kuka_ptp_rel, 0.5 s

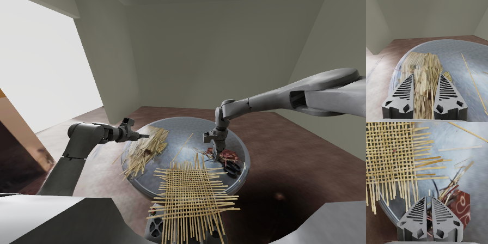R joints 18 -36 -125 -91 38 -42 52, 279 -190 46, 0 0 -100, 100 1 0, 14. L joints 77 29 -12 -119 -24 74 -15, 394 325 150, 79 -17 -59, -20 -98 0, 80. Base. Camera -243 25 592, 89 1 -46, 1 -100 1

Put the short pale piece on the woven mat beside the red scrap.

R: PTP_REL {A1 -1.01, A2 -0.72, A3 0.82, A4 1.24, A5 -1.68, A6 0.50, A7 1.28}
R: GRIP(13.7)
L: GRIP(80.3)
